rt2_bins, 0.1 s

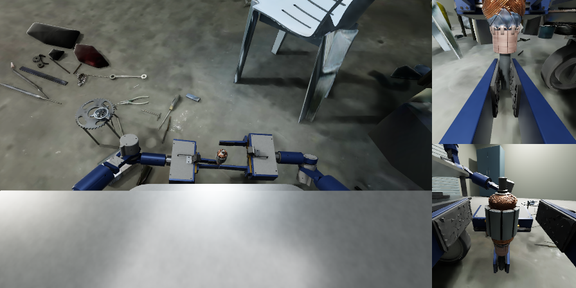R 399 -22 278, 0 99 12, 100 0 0, 78. L 396 -8 195, 0 -98 -21, -100 0 0, 10. Base. Camera 115 0 901, 46 0 -89, 0 -100 0

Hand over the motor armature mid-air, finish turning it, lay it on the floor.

0 128 124 128 129 127 128 0 128 133 126 129 128 128 255 128 128 128
